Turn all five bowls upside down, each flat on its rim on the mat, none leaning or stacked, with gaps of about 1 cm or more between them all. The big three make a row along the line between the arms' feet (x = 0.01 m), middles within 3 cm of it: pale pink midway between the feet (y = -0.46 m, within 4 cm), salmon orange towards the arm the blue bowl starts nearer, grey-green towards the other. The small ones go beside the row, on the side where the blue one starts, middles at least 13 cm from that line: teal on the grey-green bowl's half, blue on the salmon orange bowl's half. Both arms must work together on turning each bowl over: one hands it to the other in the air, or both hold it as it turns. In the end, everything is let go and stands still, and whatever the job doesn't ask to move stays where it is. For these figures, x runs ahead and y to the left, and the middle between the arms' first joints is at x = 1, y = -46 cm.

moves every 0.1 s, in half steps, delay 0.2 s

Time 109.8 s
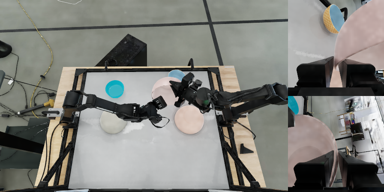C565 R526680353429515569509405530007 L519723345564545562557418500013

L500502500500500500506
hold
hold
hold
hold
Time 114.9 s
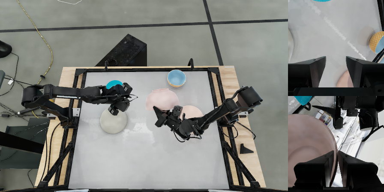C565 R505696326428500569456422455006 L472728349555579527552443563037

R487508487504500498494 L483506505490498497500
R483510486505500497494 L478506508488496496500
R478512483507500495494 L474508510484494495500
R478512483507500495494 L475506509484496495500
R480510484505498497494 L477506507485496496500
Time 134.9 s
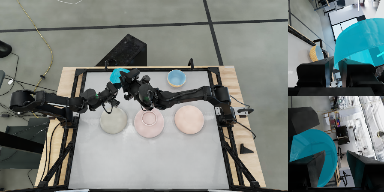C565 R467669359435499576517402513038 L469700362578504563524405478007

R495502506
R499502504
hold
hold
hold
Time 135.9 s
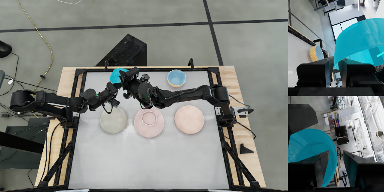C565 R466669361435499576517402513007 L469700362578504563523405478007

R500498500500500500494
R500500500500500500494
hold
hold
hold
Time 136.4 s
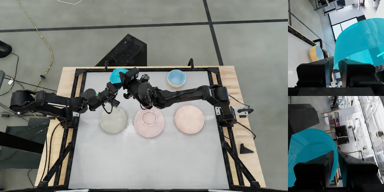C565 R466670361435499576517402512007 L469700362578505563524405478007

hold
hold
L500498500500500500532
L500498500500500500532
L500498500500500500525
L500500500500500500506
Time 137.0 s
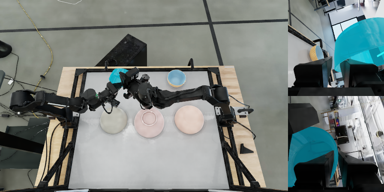C565 R467669361435498576517402512006 L469700362578505563524406478032

hold
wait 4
L492500491
L485500480
L481504475
L480502477
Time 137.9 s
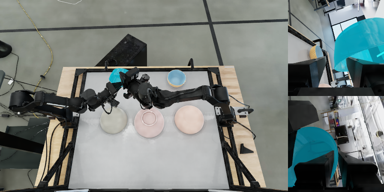C565 R467669361435498576517402512006 L468700360578505563524406477038

L480502477
L480504477
L482502478
L483502479
R500510503506494492494 L488490480492500494500
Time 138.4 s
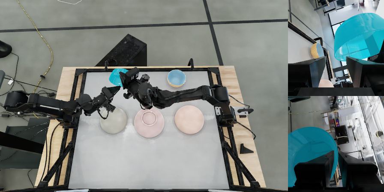C565 R466669361435498576517402512006 L463700354578504563524406477038

R501520506511486486494 L491482483486500489500
R501524506512486484494 L494480485487502487500
R501524506514486485494 L500480490485502486500
R502528507514484485494 L505474494484502485500
R501526506514482485494 L505472497482500484500
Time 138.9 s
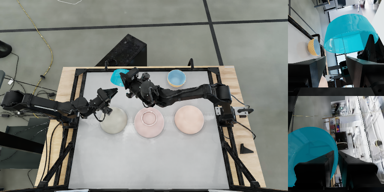C565 R467674361428500570507400506006 L462696350579504562516402485038

R502526507515484484494 L507474495484502485500
R502528507515482484494 L507474495482502484500
R502528507515484484494 L507474498482502484500
R501526506515484487494 L507474498485502486500
R501526506515484487494 L507478495487502487500
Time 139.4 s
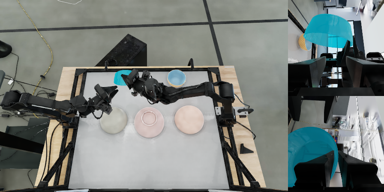C565 R467680363418502558494400495006 L463689349579502561502400501038

R501528506515482487494 L504486498491500493500
R501530506515482487494 L501496498
R501528506515484487494
R501526506517482488494
R501528506517482488494
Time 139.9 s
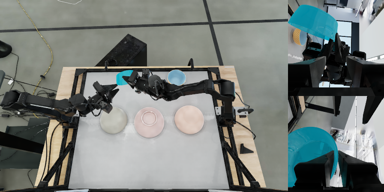C565 R467687365411505546485403480006 L464686348580502560496400508038

R499528504516482490494
R498530503517482491494
R498532503519482489494
R496530502517482491494
R495528503517482491494
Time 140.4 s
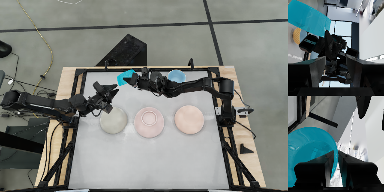C565 R467694365405507532481409464006 L464686348580502560496400508038

R493530502517482491494
R492528501517484491494
R492528501518484494494
R490530500518482494494
R490530500518482494494
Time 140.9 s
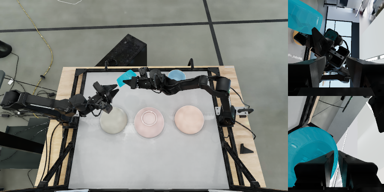C565 R465700366402511519481416448006 L464686348580502560496400508038

R494516498512488497494
R492516497511488499494
R487522497515486497494
R485528496518482496494
R491520498512488497494
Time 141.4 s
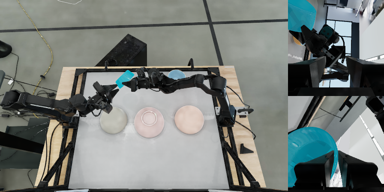C565 R463706365401512507486424437006 L464686348580502560496400508038

R491520498512488497494
R485522496517486498494
R484526495518484499494
R487522497514488498494
R485520496513488500494
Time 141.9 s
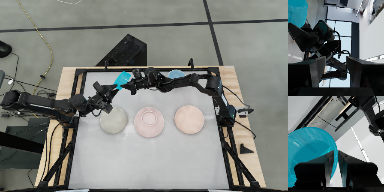C565 R460712364401514496494433426006 L464686348580502560496400508038

R484522495516486500494
R482526494516484500494
R485522496514486501494
R485522496514486501494
R484520495514486501494
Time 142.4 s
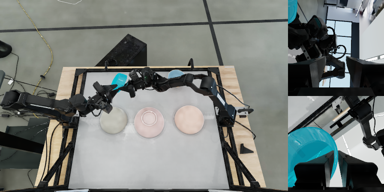C565 R456717363402515486503442418006 L464686348580502560496400508038

R485520493514488501494
R487520495512490501494
R488518496509490502494
R490514497509490502494
R491512498509492502494
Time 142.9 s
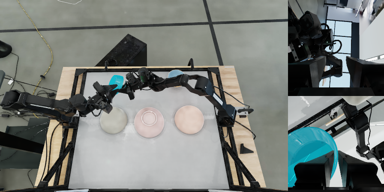C565 R453722361404516477513451414006 L464686348580502560496400508038

R491512498507492501494
R491512498506494502494
R492510497506494502494
R494510498506494502494
R494506498506494502494
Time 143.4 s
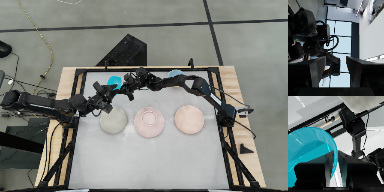C565 R451725361405516472519457412006 L464686348580502560496400508038

R494508498504496501494
R493508499504496501494
R496506499
R496508499504496501494
R496510499504496501494
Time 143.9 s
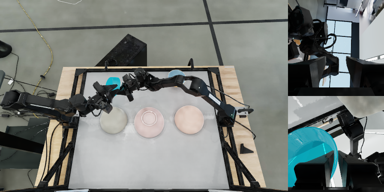C565 R450727360406516468523460411006 L464686348580502560496400508038

R496508499504494501494
R496506499504496501494
R493506499504496501494
R493510499506496502494
R496508499503496502494
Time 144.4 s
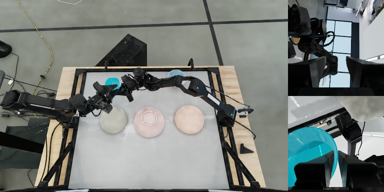C565 R449728360407516466527464411006 L464686348580502560496400508038

R498504499
hold
hold
hold
hold
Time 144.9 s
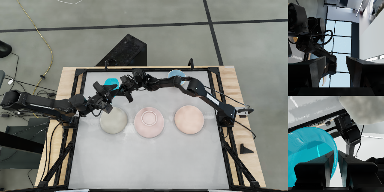C565 R448729359408516464529465411006 L464686348580502560496400508038

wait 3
R498506499
R498510503
R498514503
R498510503497500500494
R499508502
R499510502
R497508500
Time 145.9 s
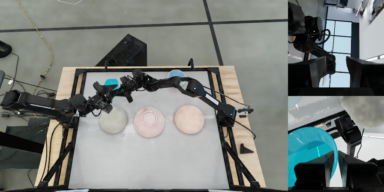C565 R448732360408515464529464411006 L464686348580502560496400508038

R497510500497500500494
R499512502
R499510502
R499508502
R498508503
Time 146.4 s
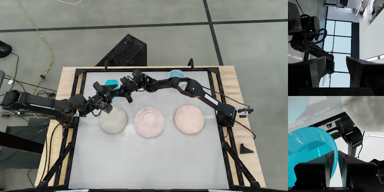C565 R447734360408515464529463412006 L464686348580502560496400508038

R498508503497500500494
R497506500
hold
hold
hold
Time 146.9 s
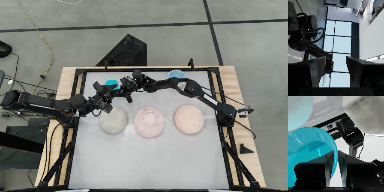C565 R447735360408514464529462412006 L464686348580502560496400508038

hold
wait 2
R512504504503500500540
R524502508504500501540
R529504512504500501540
R527500511504500501536
